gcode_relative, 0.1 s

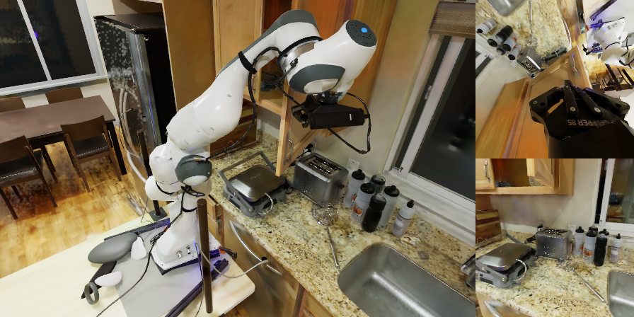R 299 -329 700, 28 50 -82, -88 47 -1, 0. Camera -319 -803 1060, 51 67 -55, 80 -60 0

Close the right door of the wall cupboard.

G91 G1 X-6.3 Y14.9 Z0.8 A-0.1 B-0.1 C-1.3 S0.3
